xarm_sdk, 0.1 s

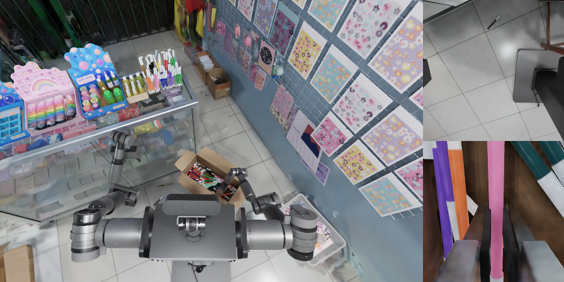R 377 -142 -556, -17 21 -96, 80 -54 -26, 6. L 454 422 -170, -1 0 -100, 3 -100 0, 80. Camera -100 -39 1101, 48 -2 -88, 1 -100 2
right.set_servo_cartesian([377.1, -141.9, -555.7, -165.0, -4.2, 54.7])
right.set_gripper_position(68)
left.set_servo_cartesian([454.1, 422.1, -170.2, 179.8, 0.4, 1.8])
left.set_gripper_position(850)

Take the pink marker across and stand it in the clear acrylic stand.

right.set_servo_cartesian([380.4, -140.7, -528.2, -166.0, -4.4, 54.6])
right.set_gripper_position(0)
left.set_servo_cartesian([463.9, 394.0, -165.5, 177.8, -3.6, -0.7])
